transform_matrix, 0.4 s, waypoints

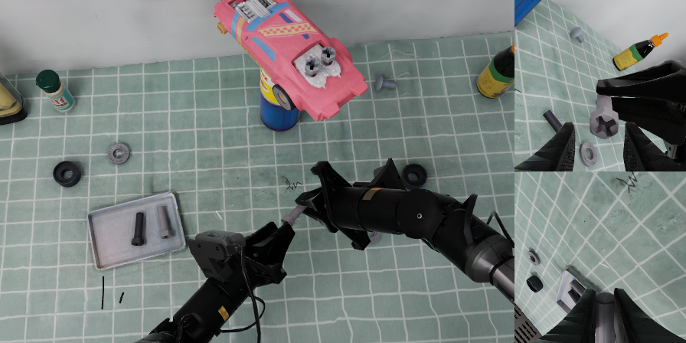R 309 -49 132, 33 57 -75, -68 -41 -61, 11. L 266 2 140, 67 -70 -25, -31 -57 77, 29. Camera 91 49 953, 32 -3 -95, -10 -100 0
right matrix: 0.654 -0.679 0.334 0.309 -0.715 -0.410 0.566 -0.049 -0.247 -0.609 -0.754 0.132; gripper: 0.011
left matrix: 0.678 -0.306 0.668 0.266 0.435 -0.565 -0.701 0.002 0.592 0.766 -0.250 0.140; gripper: 0.029

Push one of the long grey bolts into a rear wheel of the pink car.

right matrix: 0.655 -0.681 0.327 0.309 -0.711 -0.410 0.571 -0.049 -0.255 -0.607 -0.753 0.132; gripper: 0.000
left matrix: 0.676 -0.309 0.669 0.275 0.443 -0.555 -0.704 -0.007 0.589 0.772 -0.239 0.139; gripper: 0.030
